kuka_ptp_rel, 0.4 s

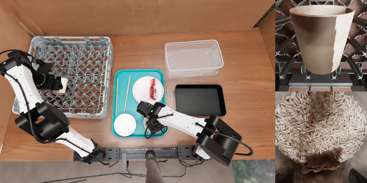R joints 54 97 53 -56 -4 27, 131 -56 48, -14 -8 -99, 46 -89 0, 53. L joints 35 115 110 -83 2 36, 326 467 186, 5 -1 -100, -5 -100 1, 87. Camera 38 30 914, 32 2 -95, -3 -100 -3

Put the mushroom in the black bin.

R: PTP_REL {A1 0.20, A2 0.85, A3 -1.47, A4 2.33, A5 -0.01, A6 0.19}
R: GRIP(52.0)
L: PTP_REL {A1 -4.30, A2 -8.05, A3 -10.35, A4 3.66, A5 0.63, A6 -3.79}
L: GRIP(26.8)
